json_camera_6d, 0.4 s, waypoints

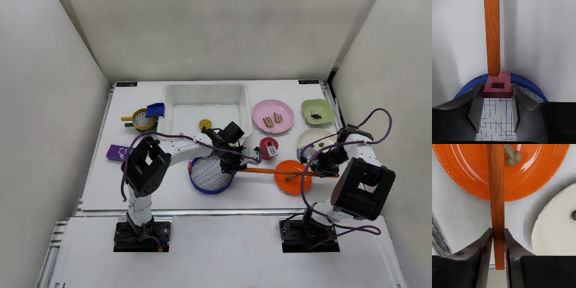R 410 116 971, -30 48 83, 8 -85 52, 14. L 73 100 989, 53 48 70, -8 85 -52, 32. Camera 959, 0 -52 -85
{"right": {"position": [0.410, 0.116, 0.971], "rotation": [-0.950, -0.224, -0.219, 0.080, -0.850, 0.521], "gripper": 0.014}, "left": {"position": [0.073, 0.100, 0.989], "rotation": [0.845, -0.219, -0.487, -0.078, 0.852, -0.518], "gripper": 0.032}}

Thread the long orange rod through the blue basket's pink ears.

{"right": {"position": [0.411, 0.113, 0.966], "rotation": [-0.950, -0.224, -0.219, 0.080, -0.849, 0.522], "gripper": 0.000}, "left": {"position": [0.080, 0.095, 0.990], "rotation": [0.844, -0.220, -0.489, -0.077, 0.852, -0.517], "gripper": 0.025}}
